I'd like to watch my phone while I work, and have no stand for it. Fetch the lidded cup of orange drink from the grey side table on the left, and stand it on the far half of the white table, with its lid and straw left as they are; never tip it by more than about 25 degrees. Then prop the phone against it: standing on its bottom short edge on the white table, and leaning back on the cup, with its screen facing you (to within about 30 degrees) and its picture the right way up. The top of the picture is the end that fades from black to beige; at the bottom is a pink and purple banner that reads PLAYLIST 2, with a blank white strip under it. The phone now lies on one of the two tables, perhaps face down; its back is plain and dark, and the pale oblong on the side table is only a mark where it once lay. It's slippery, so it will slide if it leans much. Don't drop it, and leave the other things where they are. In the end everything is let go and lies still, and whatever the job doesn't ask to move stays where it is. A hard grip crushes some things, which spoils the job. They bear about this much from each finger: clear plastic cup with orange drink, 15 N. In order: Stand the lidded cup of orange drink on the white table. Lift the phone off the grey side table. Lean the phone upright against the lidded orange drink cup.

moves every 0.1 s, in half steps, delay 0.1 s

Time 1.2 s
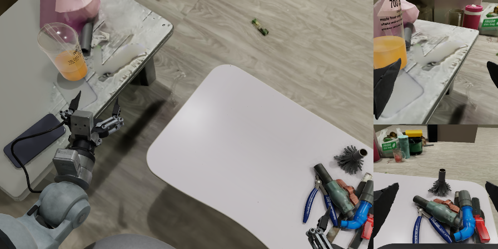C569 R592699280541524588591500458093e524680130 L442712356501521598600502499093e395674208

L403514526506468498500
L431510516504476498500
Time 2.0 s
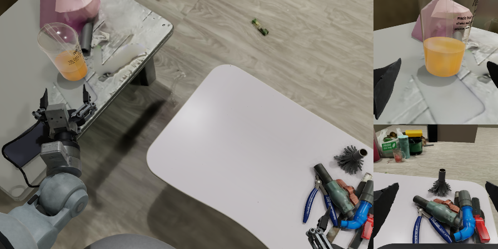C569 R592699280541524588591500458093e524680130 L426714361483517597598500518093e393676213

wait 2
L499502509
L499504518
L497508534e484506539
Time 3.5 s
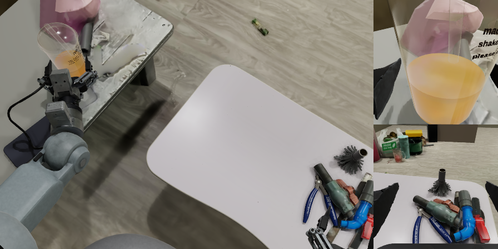C569 R592699280541524588591500458093e524680130 L423720386483518597599500517092e393684236

L499500503500500500495
L501498502500500500494
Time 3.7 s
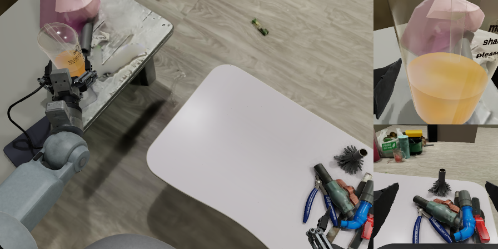C569 R592699280541524588591500458093e524680130 L422720386483518597599500517089e393684236

L501500502500500500494
L500498500500500500494
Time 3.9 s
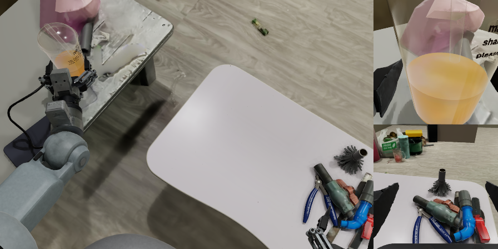C569 R592699280541524588591500458093e524680130 L423720386483518597599500517086e393684236

L500500500500500500494
L500500500500500500494
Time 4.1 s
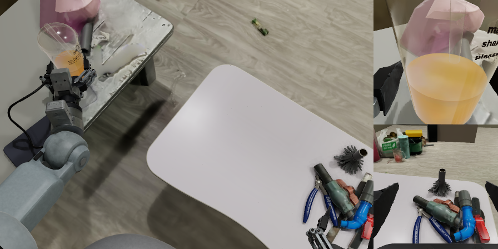C569 R592699280541524588591500458093e524680130 L423719386483518597599500517083e393684236

L498500501500500500494
L498500501500500500494
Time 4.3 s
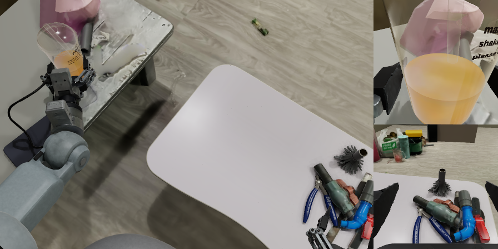C569 R592699280541524588591500458093e524680130 L423719387483518597599500517080e393684236

L498500501500500500495
L498500501500500500495
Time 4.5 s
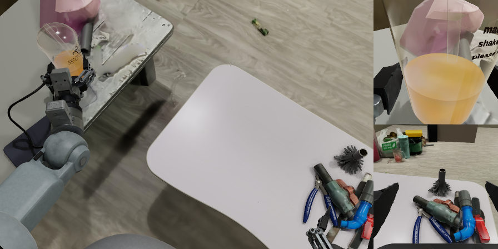C569 R592699280541524588591500458093e524680130 L423719387483518597599500517080e393684236

L500500500500500500507
hold
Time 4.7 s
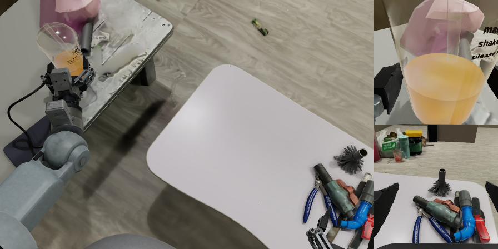C569 R592699280541524588591500458093e524680130 L423719387483518597599500517080e393684236

hold
hold
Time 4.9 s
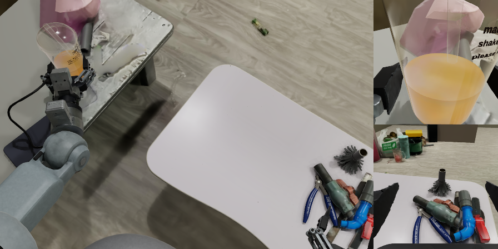C569 R592699280541524588591500458093e524680130 L423719387483518597599500517080e393684236

L500492500
L500486500
L510472498500502500500
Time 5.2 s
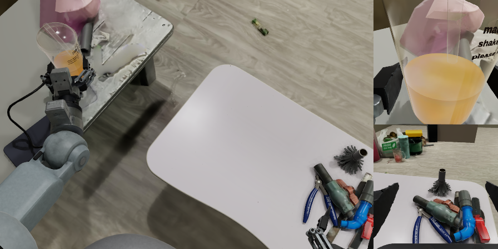C569 R592699280541524588591500458093e524680130 L423719386483519597599501517080e393683236

L520460496502504499500
L544452492504510498500
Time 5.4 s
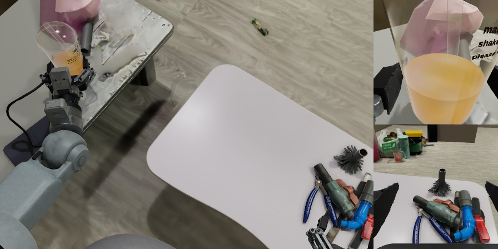C569 R592699280541524588591500458093e524680130 L424716386484519597599501516080e392683235

L563454489503512501500
L592462482503518501500
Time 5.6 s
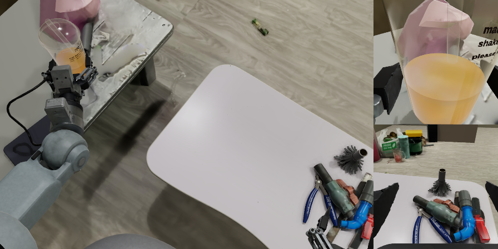C569 R592699280541524588591500458093e524680130 L432712384489519598599501511080e391682235

L612470478502522499500
L626480474501526497500
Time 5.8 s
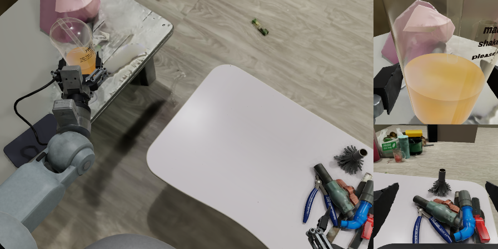C569 R592699280541524588591500458093e524680130 L440711382495519598600501505080e391682235

L631484475501526497500
L632488472502526499500
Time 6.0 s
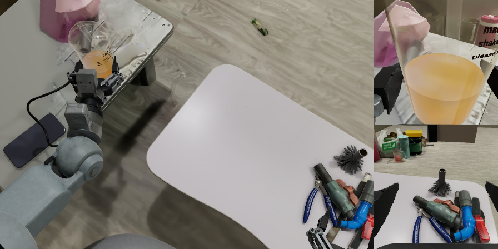C569 R592699280541524588591500458093e524680130 L453710379504519598600501496080e392683237

L633490471502526499500
L632494472502526499500e525520513
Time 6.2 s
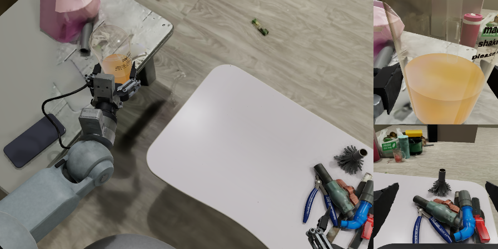C569 R592699280541524588591500458093e524680130 L466710376513519597599501487080e393684238

L632494474501526497500e530524515
L630500473501526497500
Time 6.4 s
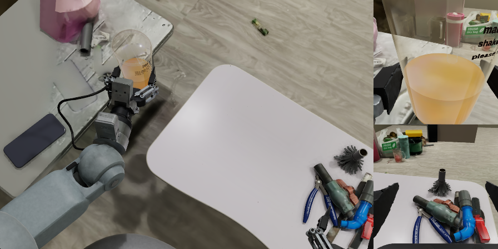C569 R592699280541524588591500458093e524680130 L479710373522519596597501477080e396686240

L629502471502526499500
L629506471502526499500
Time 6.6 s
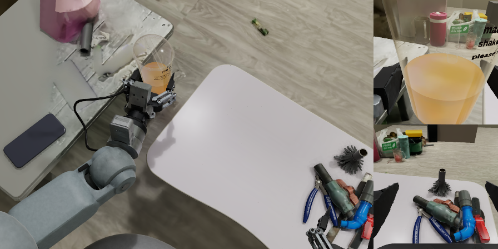C569 R592699280541524588591500458093e524680130 L492711370531519593595501468080e399688243

L631504470501526497500
L629504471501526497500
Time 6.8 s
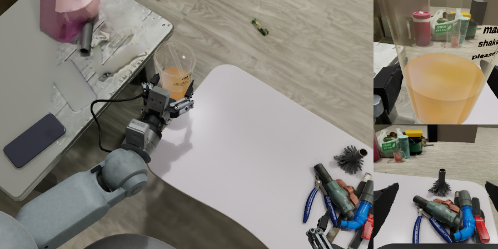C569 R592699280541524588591500458093e524680130 L505712367540519590591501460080e402690246

L629502471502526499500
L627504472500524500500
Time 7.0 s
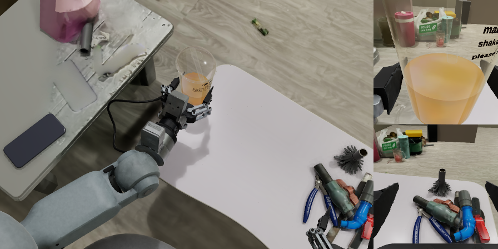C569 R592699280541524588591500458093e524680130 L518713364548519586587501451080e406693249

L629504471499524498500e556524528
L626504470501526497500
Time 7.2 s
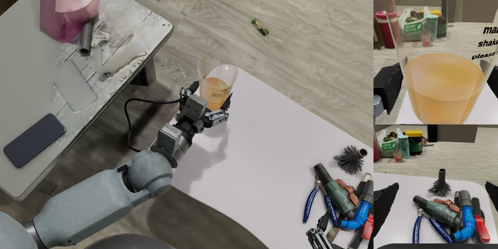C569 R592699280541524588591500458093e524680130 L534714360557519580581500442080e413695254

L623508472502524499500
L613514474502522499500
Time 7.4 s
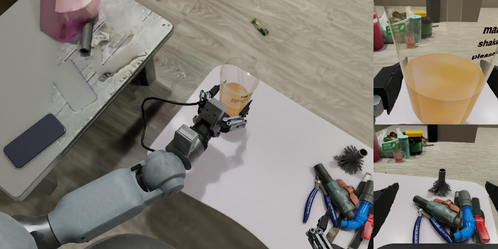C569 R592699280541524588591500458093e524680130 L543715358562519576577501437080e417697256

L606516474502522499500
L587526480500518500500
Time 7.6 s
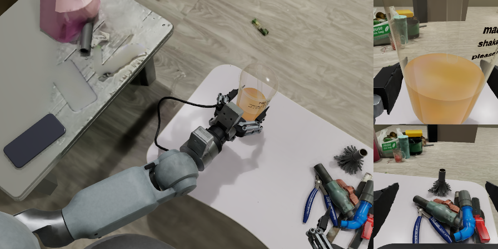C569 R592699280541524588591500458093e524680130 L556718355569519570571501430080e423698260

L575528483500516500500
L555532487502512499500e526500535
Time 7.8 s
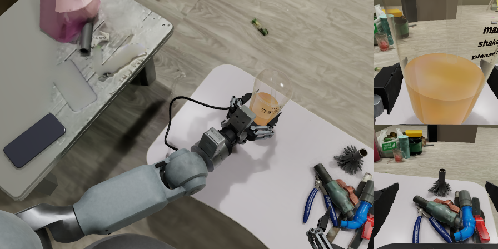C569 R592699280541524588591500458093e524680130 L561721353572519567568500427080e425699262

L540530492502510499500e517498534
L524528496500506500500
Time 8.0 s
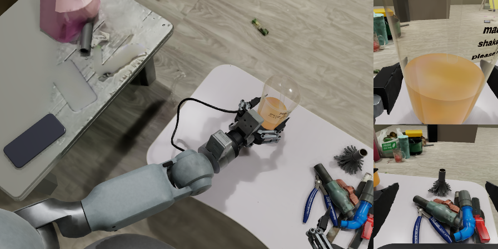C569 R592699280541524588591500458093e524680130 L566726352574519564565501424080e428698265

L517520499
L511512500
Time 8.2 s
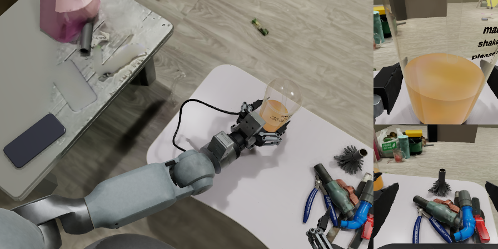C569 R592699280541524588591500458093e524680130 L566728352575519564565500424080e429699266

L508506499e499496518
L506504498e495494519
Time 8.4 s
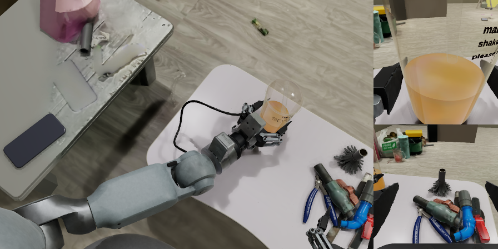C569 R592699280541524588591500458093e524680130 L567728352575518564565500424080e429698267

L503506497
L503504497
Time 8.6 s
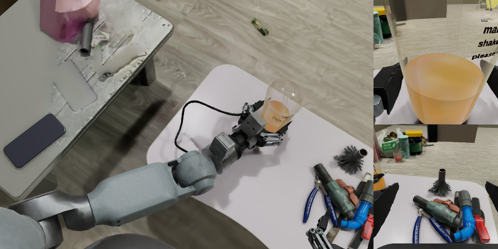C569 R592699280541524588591500458093e524680130 L567728352575518564565500424080e429698268

L503504497
L503504497
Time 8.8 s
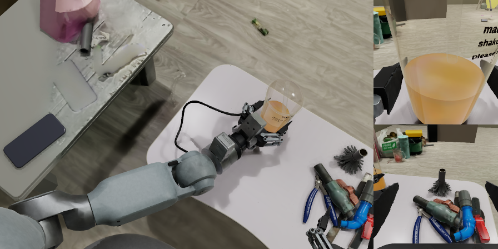C569 R592699280541524588591500458093e524680130 L567728352575518564565500424080e429698269

L503504497
L501504497
L501504497
L501504497
L501504497
L499504498
L499504498
L499504498
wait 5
L499502498500502500514
L499502498500502500512
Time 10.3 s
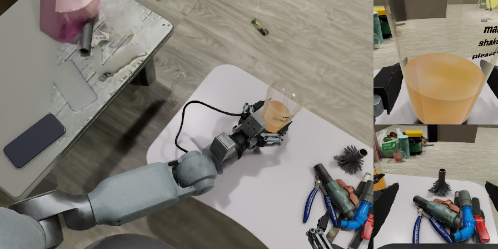C569 R592699280541524588591500458093e524680130 L568730351575519563564500423082e429698269

L500490504502498499510
L501484506
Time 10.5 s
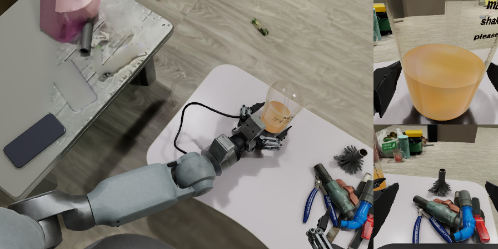C569 R592699280541524588591500458093e524680130 L567730351575520563564501423091e428698268

L504486505
L500492504
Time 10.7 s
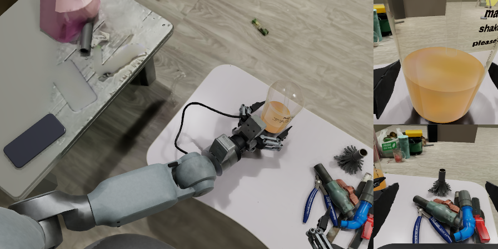C569 R592699280541524588591500458093e524680130 L567729351575519563564500423092e429698268

L502494504
L493494494
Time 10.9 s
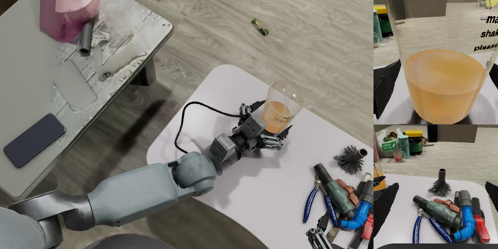C569 R592699280541524588591500458093e524680130 L567729352575519563564500424092e428698268

L485492489
L465490474
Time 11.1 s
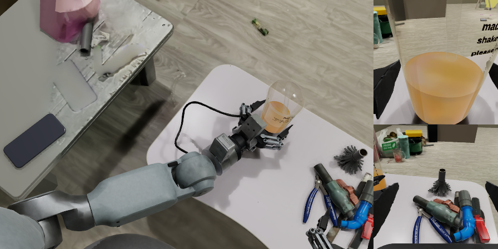C569 R592699280541524588591500458093e524680130 L566728351575518563564500423092e427698268

L453486461
L450482454
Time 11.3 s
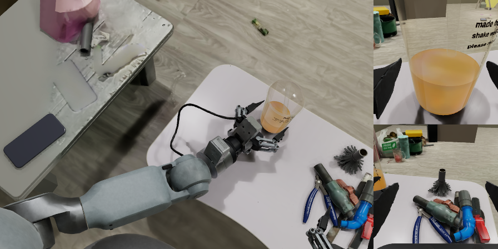C569 R592699280541524588591500458093e524680130 L561727347575519564565501424092e422697266

L451480456
L462484466
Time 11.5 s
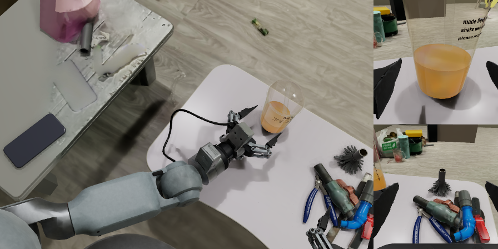C569 R592699280541524588591500458093e524680130 L556725343575518563564501424092e416696263

L475488476
L489494489
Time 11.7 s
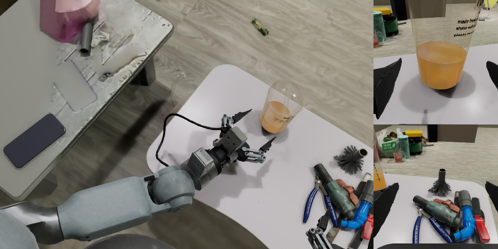C569 R592699280541524588591500458093e524680130 L554723340575518563564500423092e413695262

L495500498
hold
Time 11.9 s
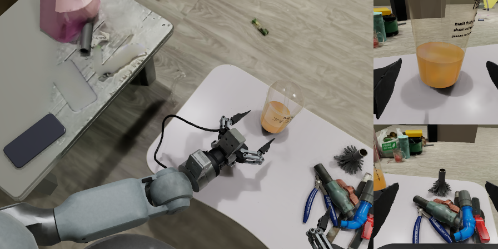C569 R592699280541524588591500458093e524680130 L554723340575518563564500423092e412695261

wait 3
L482502499
L468502496497500499500
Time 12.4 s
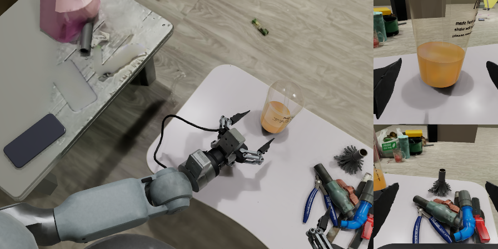C569 R592699280541524588591500458093e524680130 L551723340575519564565500424092e410694261

L437500494493502499500
L412496492491502499500
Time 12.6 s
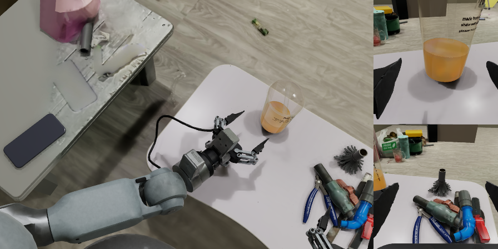C569 R592699280541524588591500458093e524680130 L544724340575521562564498423092e403690260

L384494493492500501500
L373492487490502502500
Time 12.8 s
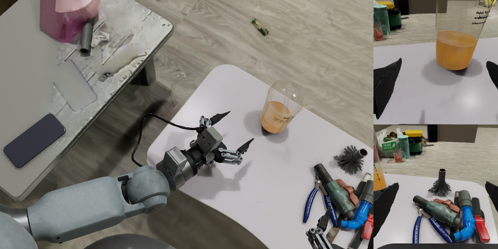C569 R592699280541524588591500458093e524680130 L535724339575522562564496423092e395685260

L366494487491502504500
L366490487492502506500e398398485
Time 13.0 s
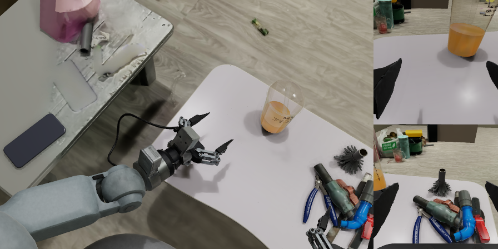C569 R592699280541524588591500458093e524680130 L520723338575526561564494423092e384676258

L367492485491502508500e406386488
L366492486493502509500
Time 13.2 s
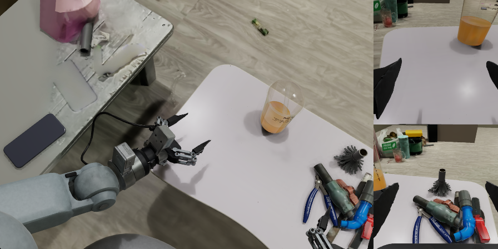C569 R592699280541524588591500458093e524680130 L503723337574531559564493423092e372661258

L366492486492504512500
L365496484491502515500
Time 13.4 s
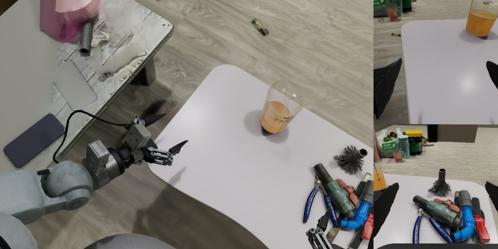C569 R592699280541524588591500458093e524680130 L492722336574535558563493423092e366649259

L367492483492502517500
L367494479490502517500
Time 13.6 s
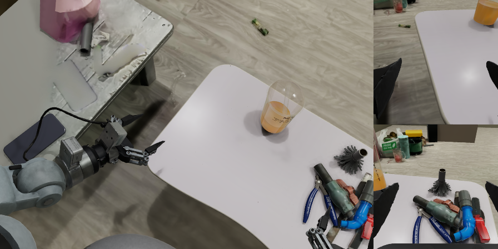C569 R592699280541524588591500458093e524680130 L478722334572540557564494423092e361634260

L366492481491502519500e478392438
L362492483491500519500e487414408
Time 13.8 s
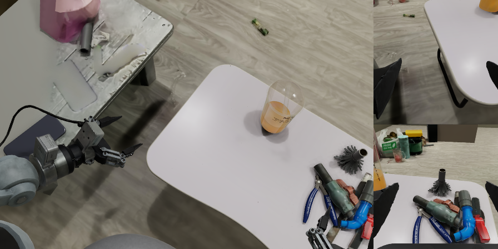C569 R592699280541524588591500458093e524680130 L465721332570547554563496422092e359622255

L357492487489498520500
L357492487489498520500
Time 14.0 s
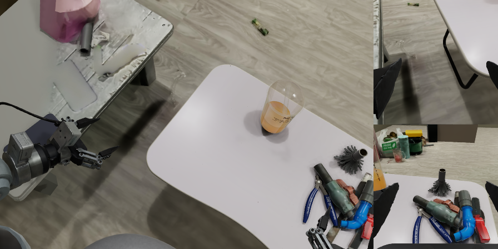C569 R592699280541524588591500458093e524680130 L451720330567554552563497422092e358614246

L356490488490496522500
L355490486488494523500e517464402
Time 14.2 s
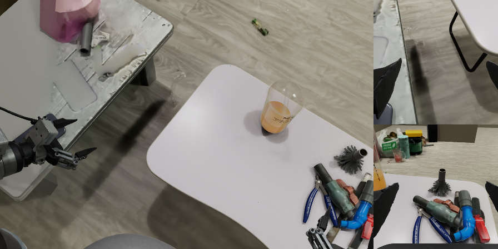C569 R592699280541524588591500458093e524680130 L436719328562561550564498423092e359607238

L356488483485494522500e520482400
L358484489487492521500
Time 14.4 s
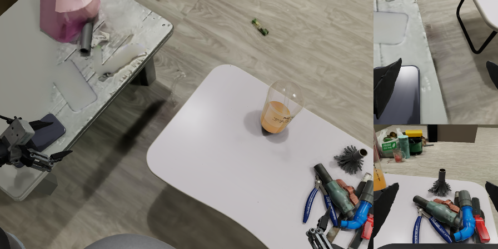C569 R592699280541524588591500458093e524680130 L419718325555570546566499424092e361602228

L374486491488492518500
L388490487487492516500e516500450
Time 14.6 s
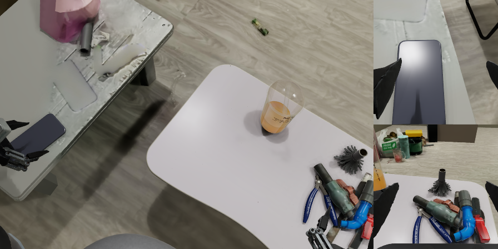C569 R592699280541524588591500458093e524680130 L409717325550574545567499426092e362601224

L419492489490494513500e512526447
L446490501496494506500
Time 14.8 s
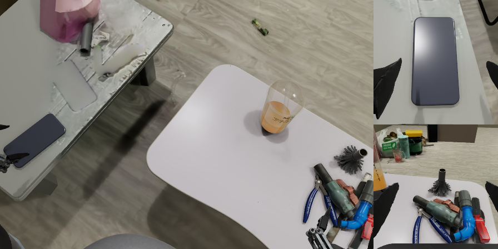C569 R592699280541524588591500458093e524680130 L400716323545578542569500427092e363601220

L479494502
L490500502e502512488
